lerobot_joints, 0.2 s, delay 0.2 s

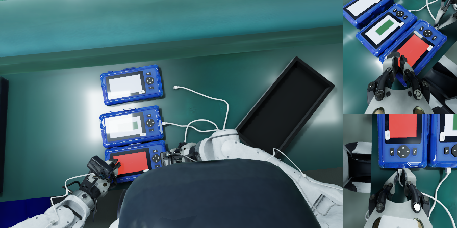R joints -77 -53 38 -111 -69 -38 45, 207 7 19, -4 64 -77, 100 6 0, 10. L joints 96 -17 -27 -117 53 19 16, 205 195 47, 62 -55 -56, -67 -74 -1, 0. Camera 190 13 1036, 17 -2 -99, -10 -100 0
{"right_j1.pos": -76.9, "right_j2.pos": -53.2, "right_j3.pos": 37.8, "right_j4.pos": -110.7, "right_j5.pos": -69.1, "right_j6.pos": -38.2, "right_j7.pos": 45.1, "right_grip.pos": 9, "left_j1.pos": 95.7, "left_j2.pos": -16.6, "left_j3.pos": -26.7, "left_j4.pos": -117.4, "left_j5.pos": 53.0, "left_j6.pos": 19.3, "left_j7.pos": 15.9, "left_grip.pos": 0}

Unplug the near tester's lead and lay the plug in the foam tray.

{"right_j1.pos": -76.4, "right_j2.pos": -50.9, "right_j3.pos": 37.5, "right_j4.pos": -111.0, "right_j5.pos": -68.5, "right_j6.pos": -37.9, "right_j7.pos": 42.8, "right_grip.pos": 0, "left_j1.pos": 95.8, "left_j2.pos": -16.6, "left_j3.pos": -26.6, "left_j4.pos": -117.1, "left_j5.pos": 52.8, "left_j6.pos": 19.2, "left_j7.pos": 15.3, "left_grip.pos": 0}
